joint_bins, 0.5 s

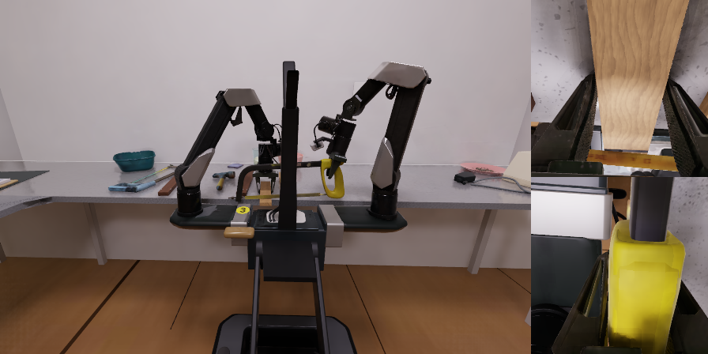R joints 52 80 -35 29 5 -39, 98 -169 117, -1 26 -97, 100 4 0, 25. L joints -54 122 -63 30 2 -57, 178 73 16, -7 -1 -100, 4 -100 1, 45. Camera -787 40 389, 95 3 -31, 4 -100 0

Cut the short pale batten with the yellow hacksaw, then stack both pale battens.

129 128 127 128 128 128 41 128 128 128 128 128 128 0
